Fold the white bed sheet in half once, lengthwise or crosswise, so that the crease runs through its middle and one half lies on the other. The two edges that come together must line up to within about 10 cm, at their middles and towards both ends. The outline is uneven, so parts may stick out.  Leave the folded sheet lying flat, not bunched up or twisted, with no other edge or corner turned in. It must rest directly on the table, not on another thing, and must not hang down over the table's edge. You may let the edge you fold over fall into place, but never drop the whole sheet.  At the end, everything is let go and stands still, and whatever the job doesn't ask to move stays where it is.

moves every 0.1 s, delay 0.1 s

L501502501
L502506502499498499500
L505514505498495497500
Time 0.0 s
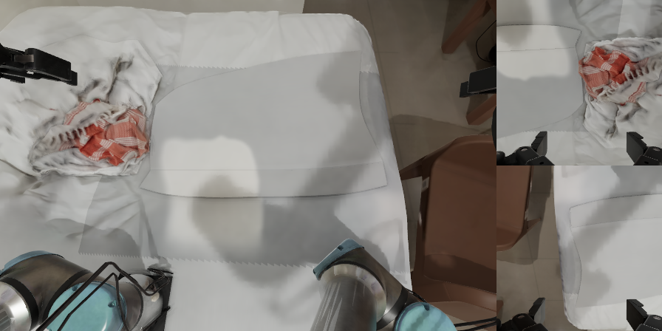C566 R597585317502587548400500505088 L416586328503588547400500507087

L509523508496491495500
L513534512495487493500
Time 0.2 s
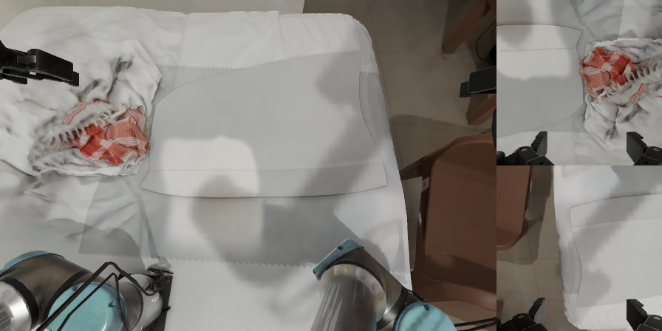C566 R597585317502587548400500506088 L416588329503588547400501505087

L516544514493483491500
L519553515492480490500
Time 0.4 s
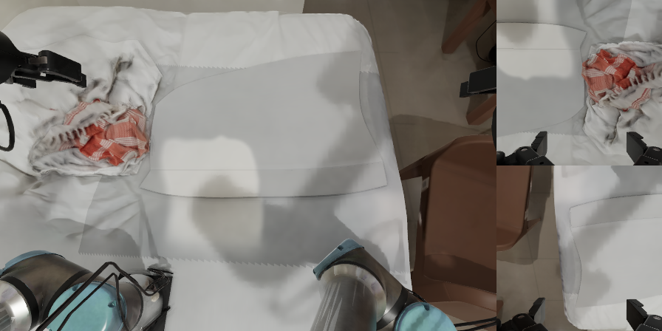C566 R597585317502587548400500506088 L417591330503589545400503500087

L521562515491476489500
L522570513490473488500
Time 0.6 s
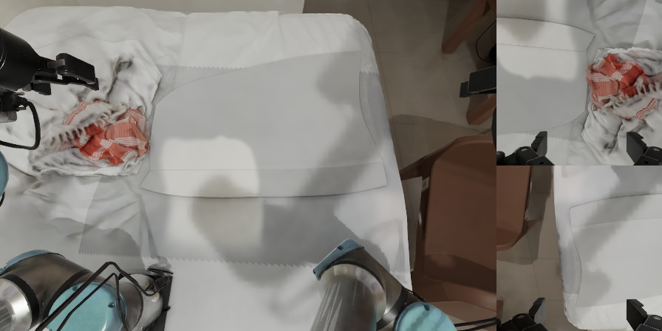C566 R597585317502587548400500506088 L420597332503591542401507492087

L523577511489470487500
L523583508488468487500
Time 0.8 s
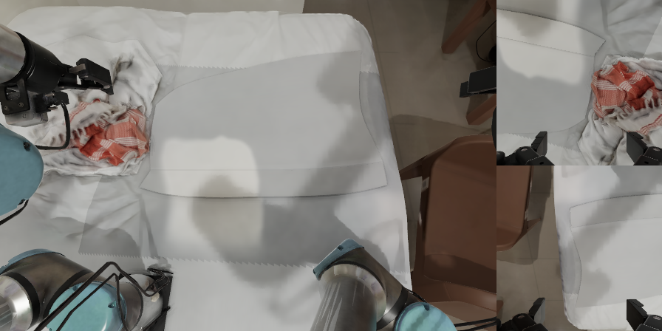C566 R597585317502587548400500506088 L422605334503592539403512481087

L522588504487465488500
L521591499487464488500
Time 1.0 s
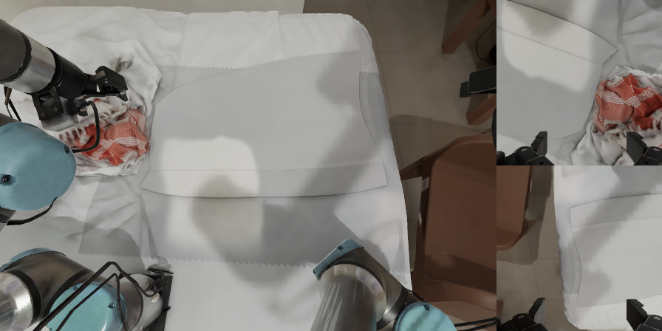C566 R597585317502587548400500506088 L425615335504594535407516467087

L520593494486462489500
L518594489486461490500
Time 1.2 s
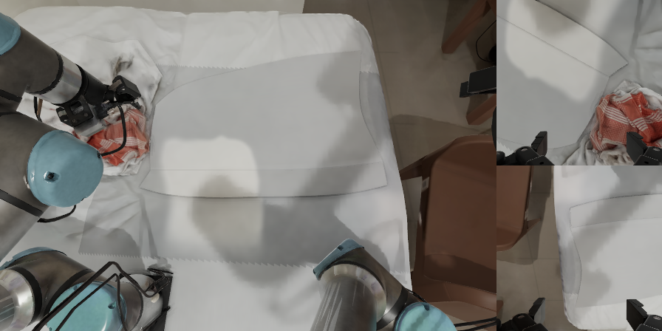C566 R597585317502587548400500506088 L428626335503595530414518453087

L516593484486461491500
L513591479486460493500
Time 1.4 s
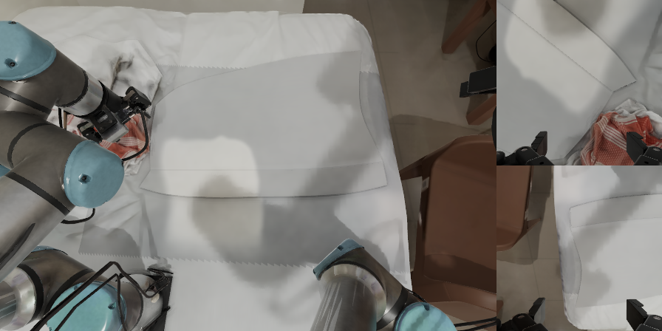C566 R597585317502587548400500506088 L430637334503597525423518438087

L510587475487461494500
L507582471487462496500
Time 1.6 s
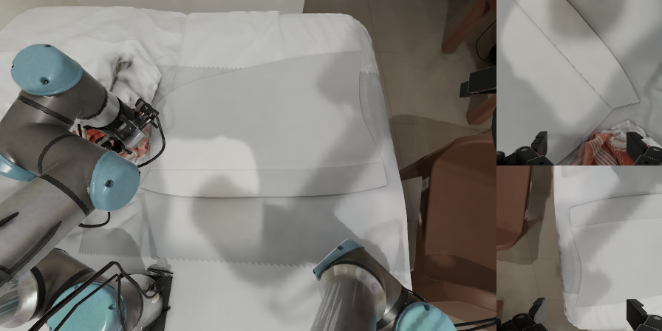C566 R597585317502587548400500506088 L432649332503598519435517426087

L505577469488463497500
L502571467489465498500
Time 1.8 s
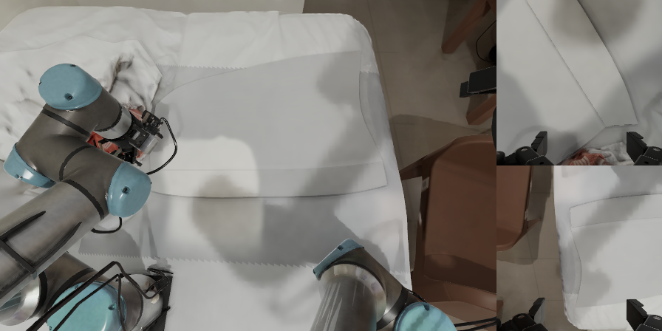C566 R597585317502587548400500506088 L433659328502599514449513415087

L501564467490468499500
L499556468491471499500
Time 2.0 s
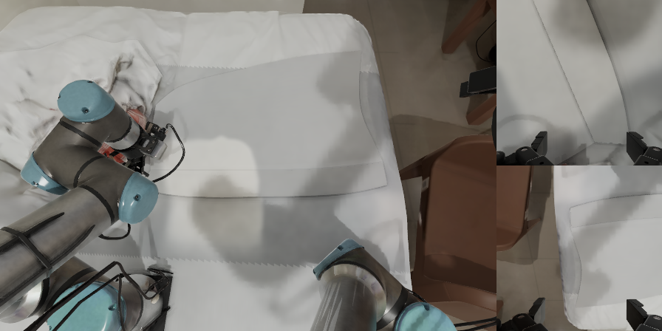C566 R597585317502587548400500506088 L433668325501600510462509408087

L498548471492474500500
L498540474493478500500
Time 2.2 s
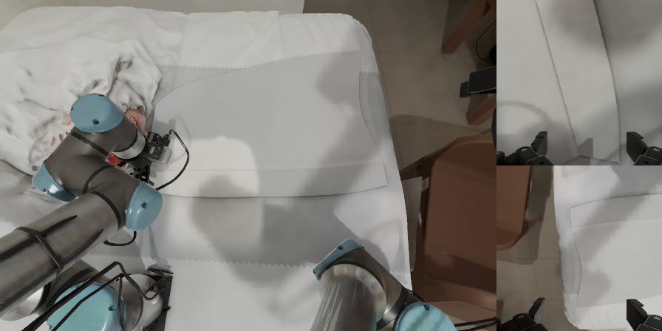C566 R597585317502587548400500506088 L433675321501600506474506404087

L498531479494483500500
L498522484496487500500
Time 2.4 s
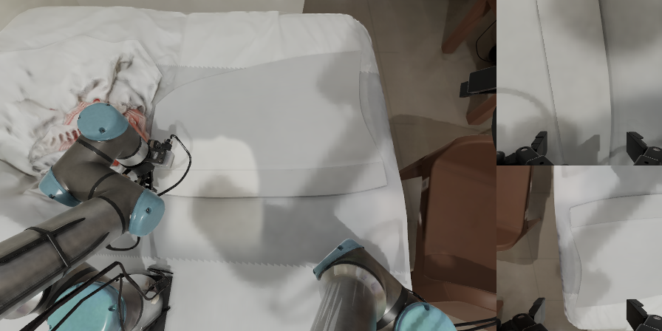C566 R597585317502587548400500506088 L432680317500600503484503401087

L499514490497492500500
L499508494499495500500
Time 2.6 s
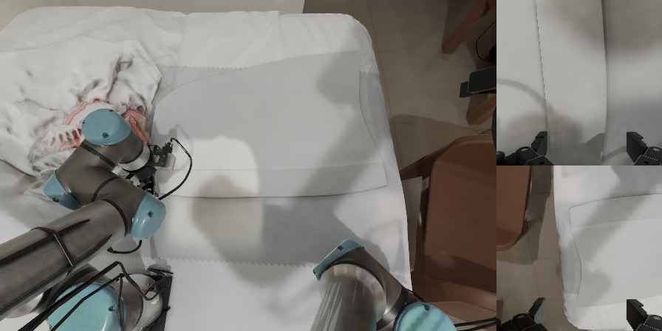C566 R597585317502587548400500506088 L432683315500600500491500400087

L500504497
L500502499
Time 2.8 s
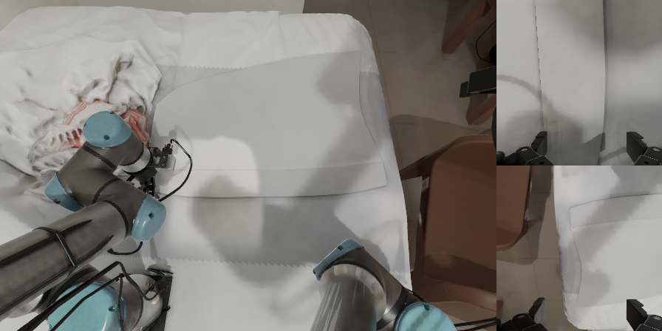C566 R597585317502587548400500506088 L432684314500600500492500400087

hold
hold
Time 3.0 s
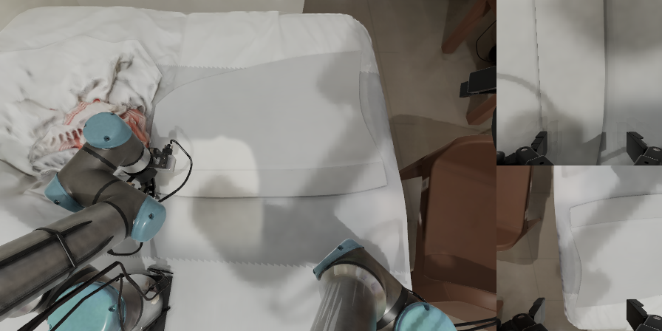C566 R597585317502587548400500506088 L432684314500600500493500400087

R501502501
R503507502499503502500
R506515505498506504500
R509526509496510506500
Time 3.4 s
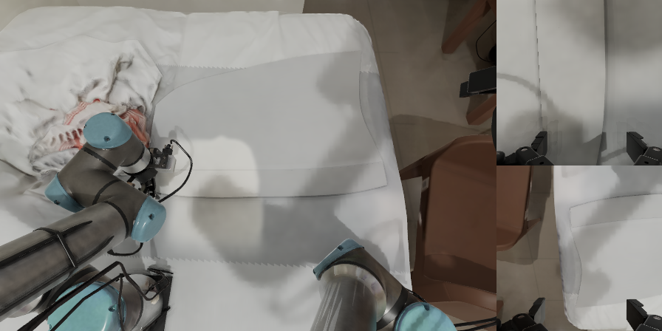C566 R597586318502588548400499506088 L432684314500600500493500400087

R512537512495514509500
R514548515493518511500
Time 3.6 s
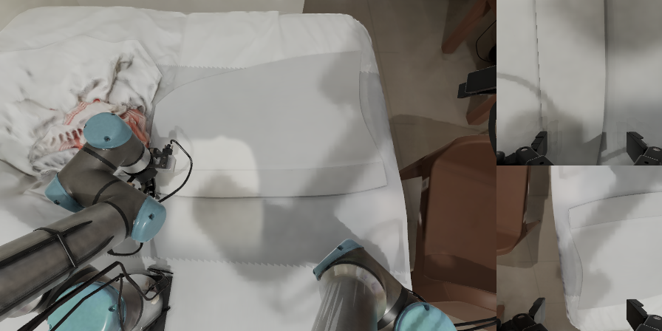C566 R598588319502588547401497510088 L432684314500600500493500400087

R515559517492523513500
R515569517490526514500
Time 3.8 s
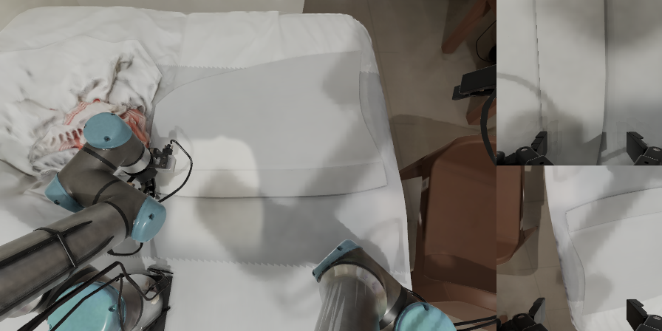C566 R600594320501589545402493517088 L432684314500600500493500400087

R514579517489530515500
R512586515488532515500
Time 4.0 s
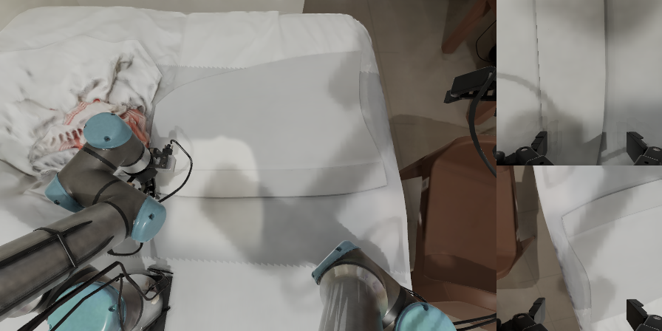C566 R602601322501591541405488528088 L432684314500600500493500400087

R508593513487535515500
R504598510486536514500
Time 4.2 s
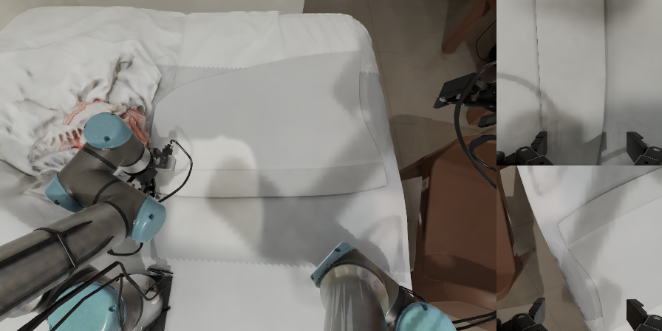C566 R603612324500593537410484541088 L432684314500600500493500400087

R500601505485538513500
R496602501485539512500
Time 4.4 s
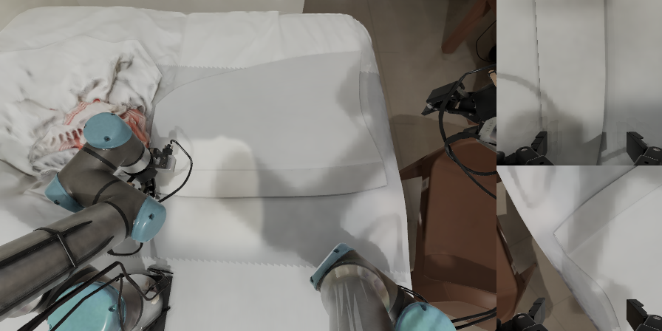C566 R604623326499595531418481555088 L432684314500600500493500400087

R492602496485539510500
R489599491485539509500
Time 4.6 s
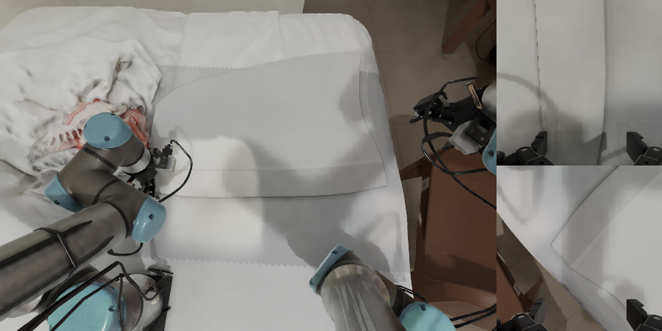C566 R604635326498597526430481568088 L432684314500600500493500400087

R486596486486538507500
R483591481486536505500
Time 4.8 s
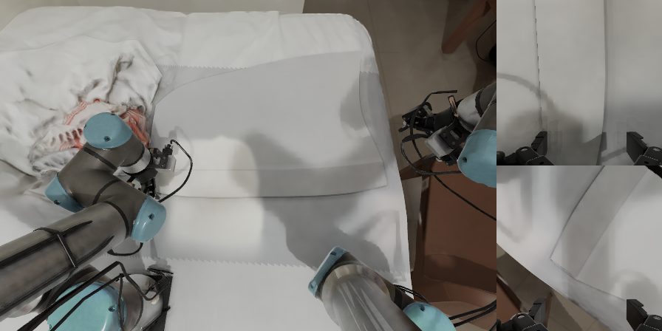C566 R603647326498598520443483580088 L432684314500600500493500400087

R482584478487534503500
R481576476488532502500
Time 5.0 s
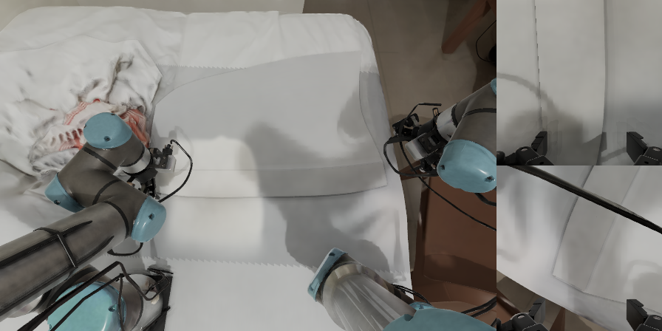C566 R601659324498599514456486589088 L432684314500600500493500400087

R482568475489529501500
R483559476490526500500
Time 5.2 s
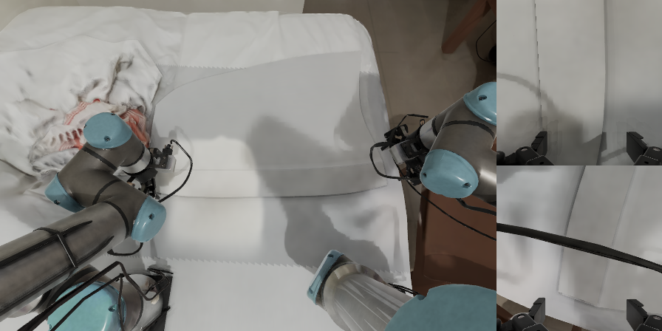C566 R599668321499600509469491595088 L432684314500600500493500400087

R485549478492522500500
R488538481493518500500
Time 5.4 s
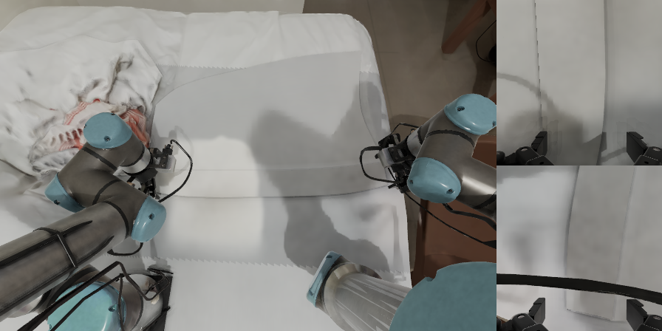C566 R597676318499600505480495598088 L432684314500600500493500400087

R491527486495513500500
R494517491497508500500
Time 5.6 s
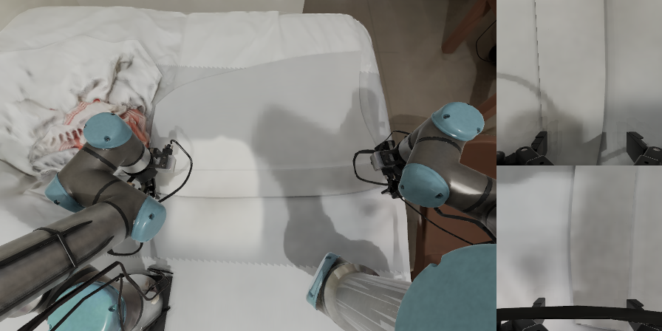C566 R595681316500600502488498599088 L432684314500600500493500400087

R496510494498504500500
R498505497
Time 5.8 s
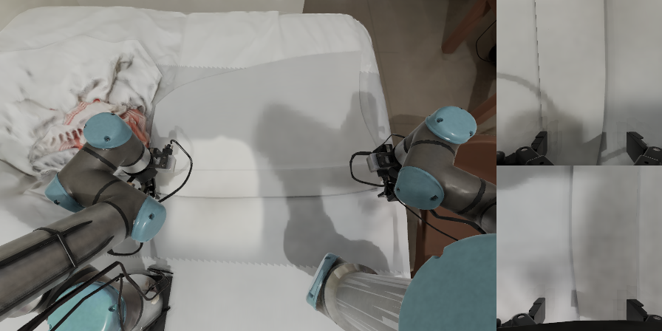C566 R594683314500600501492499600088 L432684314500600500493500400087

R499503498
R500502499
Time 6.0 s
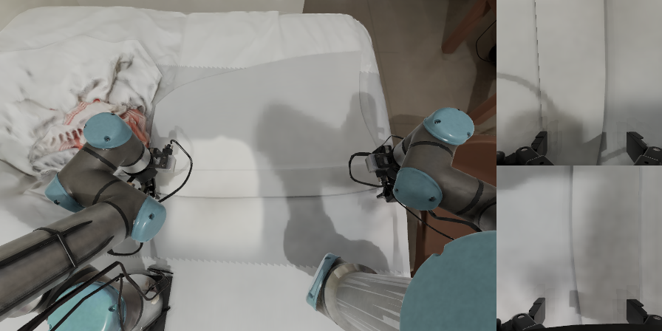C566 R594684314500600500493500600088 L432684314500600500493500400087

hold
hold
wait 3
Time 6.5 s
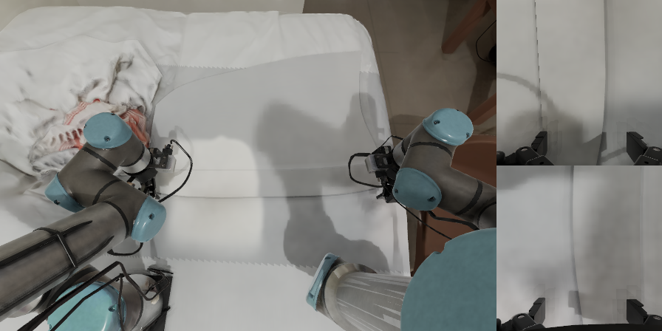C566 R594684314500600500493500600088 L432684314500600500493500400087

hold
R500500500500500499460 L500501499500500500460
R500501500500500499460 L500502499500500500460
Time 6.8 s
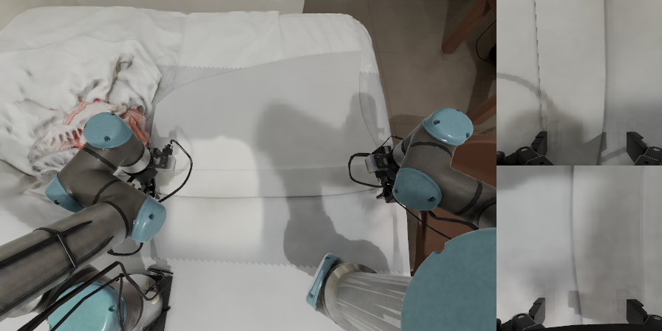C566 R594684314500600500493500600088 L432684314500600500493500400087

R500502501500500499460 L500503499500500500460
R500503501 L500504499
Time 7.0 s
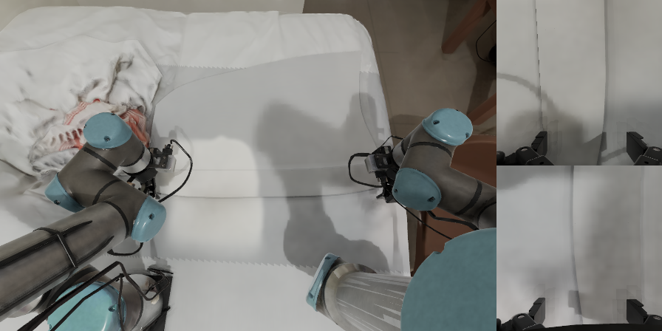C566 R594684314500600500493500600082 L432684314500600500493500400081

R500504501500500500468 L500504499499501500469
R500504500500500500483 L500505499499501500483
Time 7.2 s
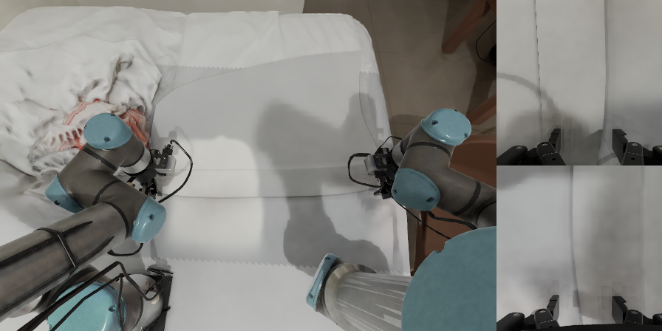C566 R594684314500600500493500600054 L432685314500600500493500400054

R500504500 L500504499
R500504500 L500504499
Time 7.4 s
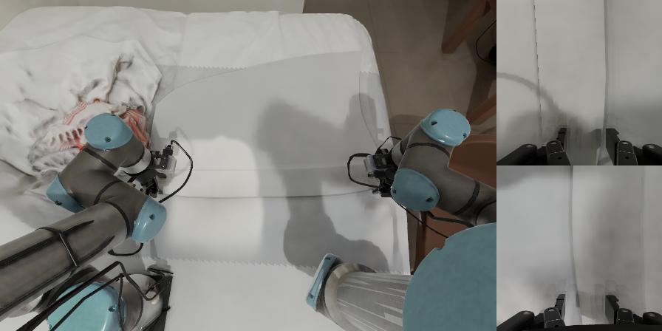C566 R594685314500600500493500600047 L432685314500600500492500400046

R500504500 L500504499
R500504500 L500505499
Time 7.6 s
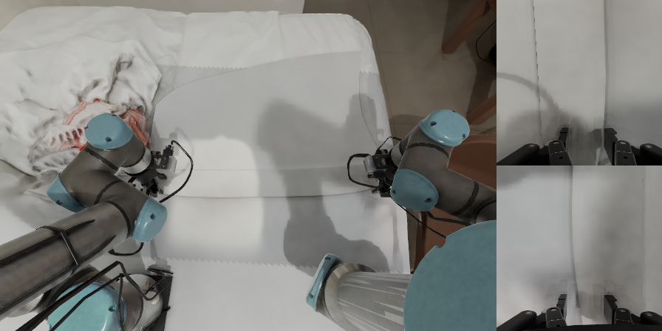C566 R594685314500600500493500600044 L432685314500600500492500400044

R500504501 L500505499
R500504501 L500505499
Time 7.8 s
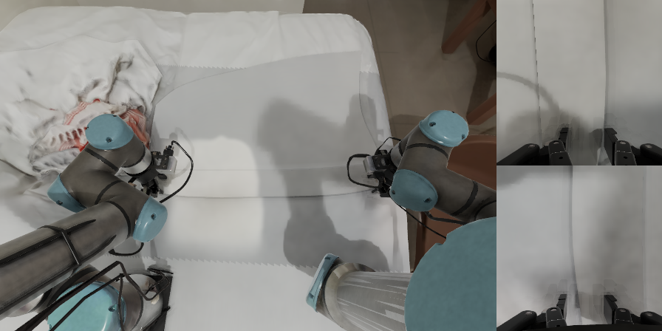C566 R594686314500600500493500600044 L432686314500600500492500400044

R500504501 L500505498
R500503500 L500504498
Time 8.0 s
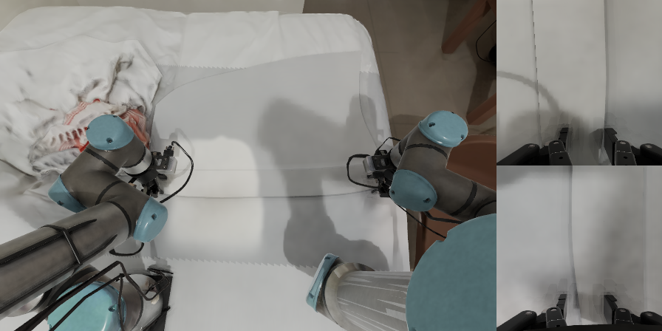C566 R594686314500600500493500600044 L432686314500600500492500400044

R500503500 L500504498
R500503500 L500504499
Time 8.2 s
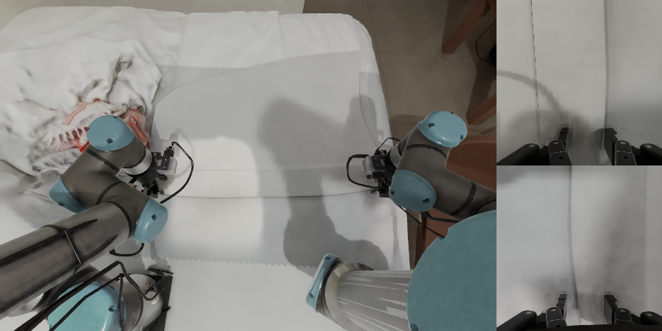C566 R594687314500600500493500600044 L432687314500600500492500400044

R500504500 L500505499
R500504500 L500505499
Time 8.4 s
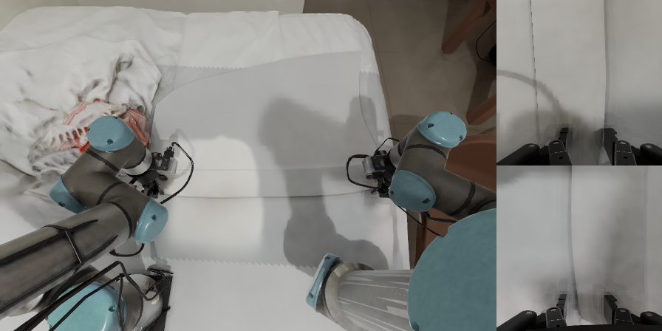C566 R594687314500600500493500600044 L432687314500600500492500400044

R500504500 L500505499
R500504500 L500505499
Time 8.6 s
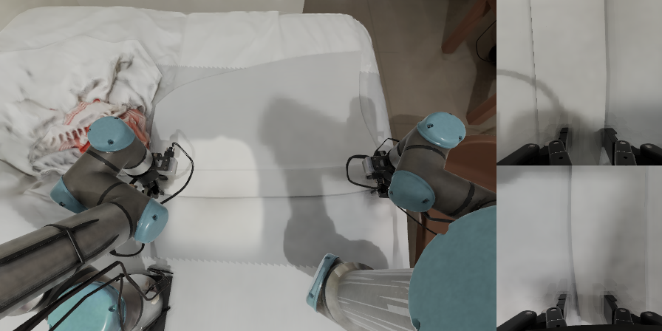C566 R594688314500600500493500600044 L432688314500600500492500400044

R500503500 L500504499
R500503500 L500504499
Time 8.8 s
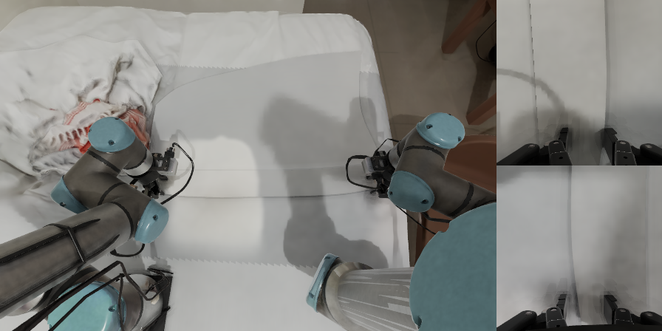C566 R594688314500600500493500600044 L432688314500600500492500400044

R500503500 L500504499
R500504500 L500505499
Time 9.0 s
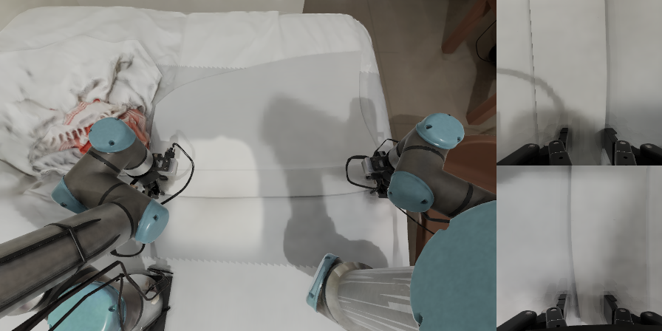C566 R594689314500600500493500600044 L432688314500600500492500400044

R500500500 L500500500
R500500500 L500500500
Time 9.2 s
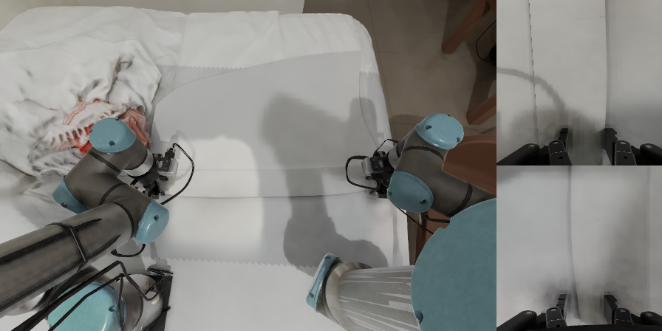C566 R594689314500600500493500600044 L432689314500600500492500400044

hold
hold
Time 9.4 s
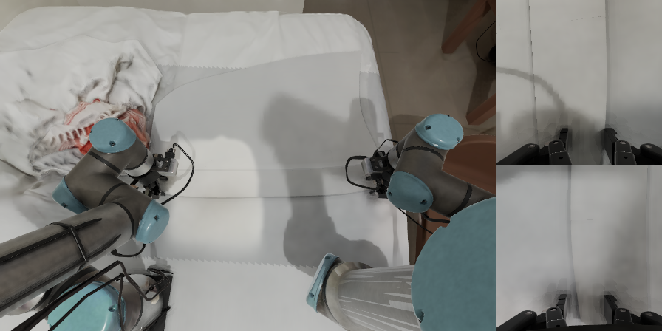C566 R594689314500600500493500600044 L432689314500600500492500400044

R500499500500500500478 L500499500500500500478
R500498500500500500478 L500498500500500500478
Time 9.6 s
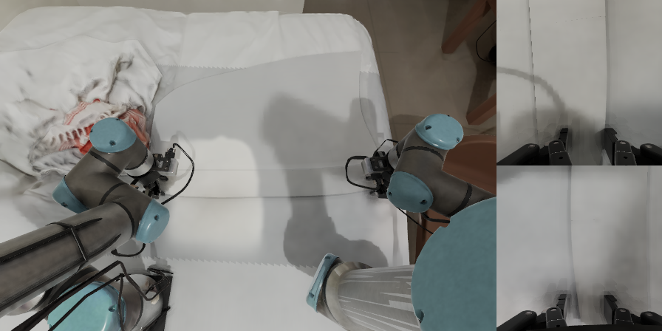C566 R594689314500600500493500600044 L432689314500600500492500400044

R500498500500500500460 L500498500500500500460
R500497500500500500460 L500498500500500500460
